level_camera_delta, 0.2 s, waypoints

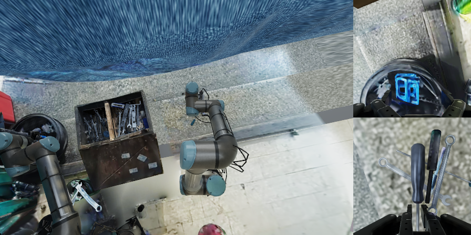R 86 1317 426, 0 100 0, -11 0 -99, 19. L -801 1079 101, -20 98 2, -12 0 -99, 87. Camera 1347, -1 97 24, 100 1 0

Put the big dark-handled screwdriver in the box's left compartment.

R500510500500500500501 L500500500500500500501
